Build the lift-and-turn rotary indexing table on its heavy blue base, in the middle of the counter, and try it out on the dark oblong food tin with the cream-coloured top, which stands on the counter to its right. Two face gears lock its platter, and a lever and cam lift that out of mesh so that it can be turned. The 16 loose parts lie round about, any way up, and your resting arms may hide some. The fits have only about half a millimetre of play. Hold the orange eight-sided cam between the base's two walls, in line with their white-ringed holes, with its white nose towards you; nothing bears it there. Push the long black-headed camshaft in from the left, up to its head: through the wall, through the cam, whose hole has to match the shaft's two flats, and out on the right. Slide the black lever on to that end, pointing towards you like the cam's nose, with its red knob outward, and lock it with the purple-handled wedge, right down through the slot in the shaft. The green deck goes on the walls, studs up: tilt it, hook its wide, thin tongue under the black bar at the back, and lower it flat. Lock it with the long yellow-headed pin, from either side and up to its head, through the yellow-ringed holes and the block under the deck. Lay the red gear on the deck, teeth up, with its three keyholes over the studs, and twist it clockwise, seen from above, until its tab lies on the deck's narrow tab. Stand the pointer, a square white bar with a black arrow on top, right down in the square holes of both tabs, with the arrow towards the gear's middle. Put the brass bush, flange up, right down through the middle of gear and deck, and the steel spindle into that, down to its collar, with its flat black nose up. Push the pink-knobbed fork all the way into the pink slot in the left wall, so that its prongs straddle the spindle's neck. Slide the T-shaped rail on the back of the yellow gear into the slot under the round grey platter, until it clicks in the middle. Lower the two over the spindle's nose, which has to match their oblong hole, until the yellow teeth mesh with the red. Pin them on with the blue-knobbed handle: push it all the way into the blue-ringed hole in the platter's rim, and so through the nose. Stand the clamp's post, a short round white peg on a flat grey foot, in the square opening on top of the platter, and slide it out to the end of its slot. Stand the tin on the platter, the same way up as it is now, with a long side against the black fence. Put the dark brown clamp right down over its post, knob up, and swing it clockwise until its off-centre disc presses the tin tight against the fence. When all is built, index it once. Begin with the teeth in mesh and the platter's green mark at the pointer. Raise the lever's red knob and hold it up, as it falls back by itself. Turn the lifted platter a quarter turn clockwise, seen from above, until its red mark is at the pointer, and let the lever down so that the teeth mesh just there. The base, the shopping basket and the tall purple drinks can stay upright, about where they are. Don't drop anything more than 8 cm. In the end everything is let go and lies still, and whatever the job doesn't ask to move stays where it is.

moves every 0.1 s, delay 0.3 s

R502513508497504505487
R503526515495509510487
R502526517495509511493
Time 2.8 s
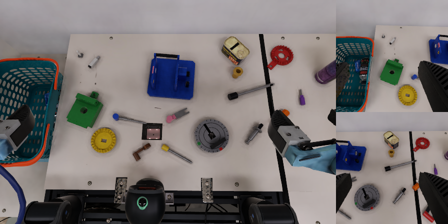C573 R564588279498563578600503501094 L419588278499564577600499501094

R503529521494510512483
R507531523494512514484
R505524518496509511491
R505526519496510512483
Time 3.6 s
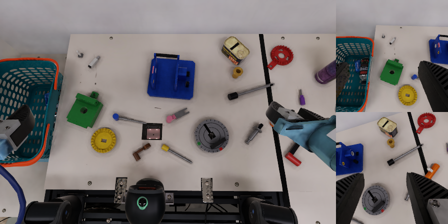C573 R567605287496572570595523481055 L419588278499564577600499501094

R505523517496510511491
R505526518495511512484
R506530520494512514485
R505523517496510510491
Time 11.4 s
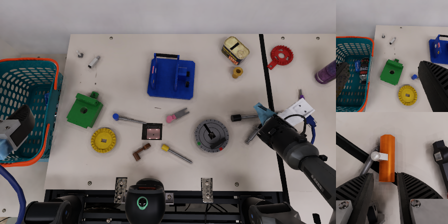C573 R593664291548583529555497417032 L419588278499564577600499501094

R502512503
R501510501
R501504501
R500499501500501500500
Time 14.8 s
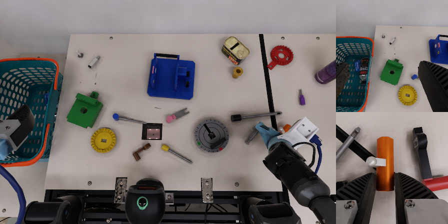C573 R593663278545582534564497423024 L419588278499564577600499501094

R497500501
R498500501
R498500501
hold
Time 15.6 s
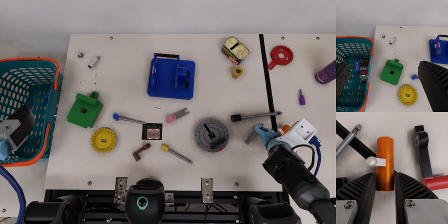C573 R592664278544582536565498424024 L419588278499564577600499501094

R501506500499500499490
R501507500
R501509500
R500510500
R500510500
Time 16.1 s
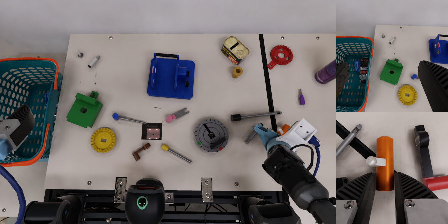C573 R592664278544582537566498425024 L419588278499564577600499501094

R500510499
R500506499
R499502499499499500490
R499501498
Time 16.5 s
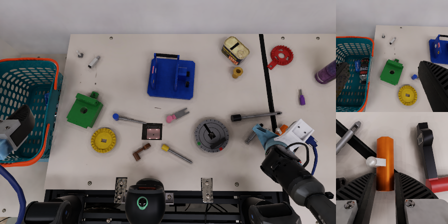C573 R592667279545582537566498425024 L419588278499564577600499501094

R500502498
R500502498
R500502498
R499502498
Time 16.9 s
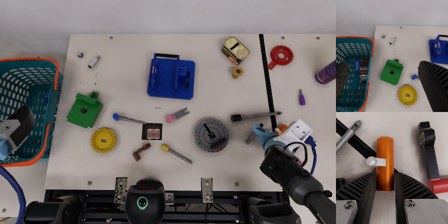C573 R592667279545581537566498425024 L419588278499564577600499501094

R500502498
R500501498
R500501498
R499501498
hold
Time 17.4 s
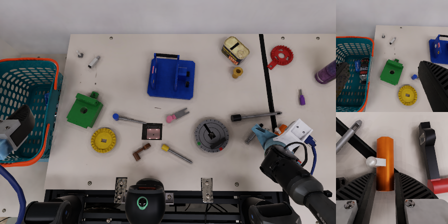C573 R592667279545581537567497425024 L419588278499564577600499501094

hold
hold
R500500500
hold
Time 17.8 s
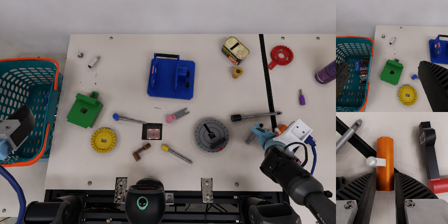C573 R592667279544582537567497426024 L419588278499564577600499501094

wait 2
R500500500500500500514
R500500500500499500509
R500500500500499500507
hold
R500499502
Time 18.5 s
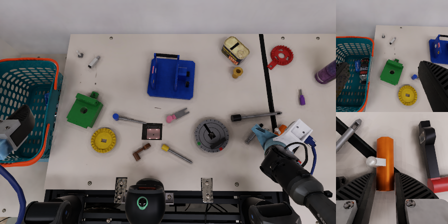C573 R591667279544582537566498425029 L419588278499564577600499501094

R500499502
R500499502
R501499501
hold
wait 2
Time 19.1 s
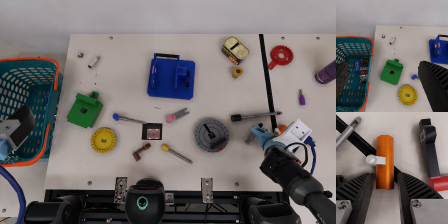C573 R591668278544582537567498425033 L419588278499564577600499501094

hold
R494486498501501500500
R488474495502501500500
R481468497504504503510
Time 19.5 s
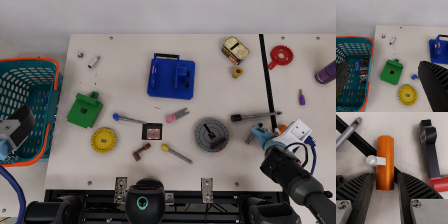C573 R591668279544582537567497426033 L419588278499564577600499501094

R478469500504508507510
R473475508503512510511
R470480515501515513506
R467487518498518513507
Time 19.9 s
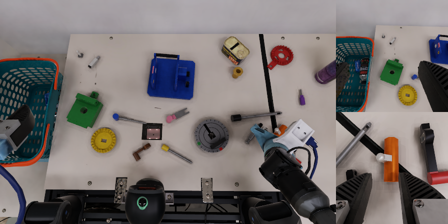C573 R587661278542581540566502425039 L419588278499564577600499501094

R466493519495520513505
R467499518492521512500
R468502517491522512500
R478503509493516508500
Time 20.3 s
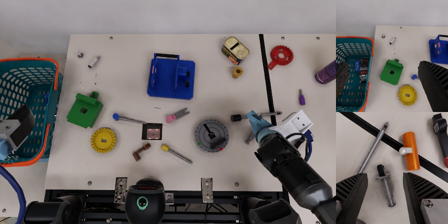C573 R577654284537586536555511417050 L419588278499564577600499501094

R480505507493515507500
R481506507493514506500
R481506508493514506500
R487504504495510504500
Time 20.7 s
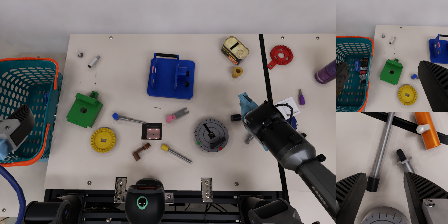C573 R569654289533591524538511408051 L419588278499564577600499501094

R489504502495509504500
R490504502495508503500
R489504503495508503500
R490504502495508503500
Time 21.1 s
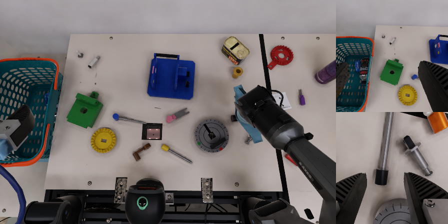C573 R564656292530594515526507404051 L419588278499564577600499501094

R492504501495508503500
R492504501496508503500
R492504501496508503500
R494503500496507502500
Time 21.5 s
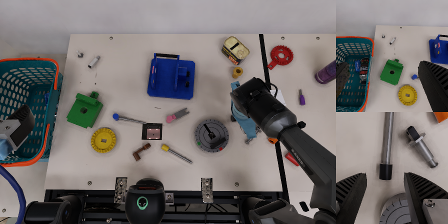C573 R561657294528596510521505402051 L419588278499564577600499501094

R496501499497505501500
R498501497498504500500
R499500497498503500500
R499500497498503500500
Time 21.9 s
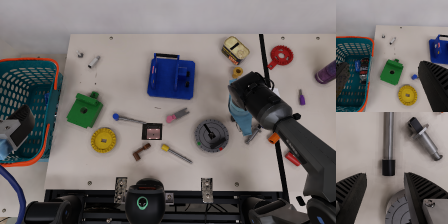C573 R558658295525597506515502401051 L419588278499564577600499501094

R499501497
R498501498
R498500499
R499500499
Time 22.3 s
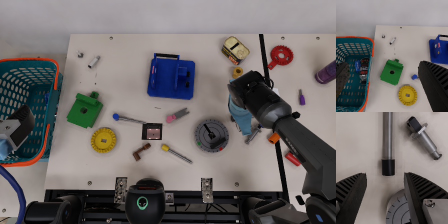C573 R558658295526597505513501401051 L419588278499564577600499501094

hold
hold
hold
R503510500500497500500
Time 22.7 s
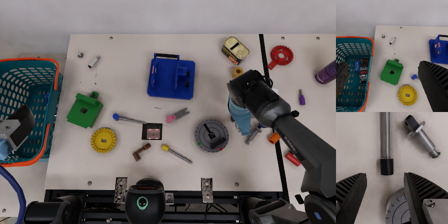C573 R558659295526597503511500401051 L419588278499564577600499501094

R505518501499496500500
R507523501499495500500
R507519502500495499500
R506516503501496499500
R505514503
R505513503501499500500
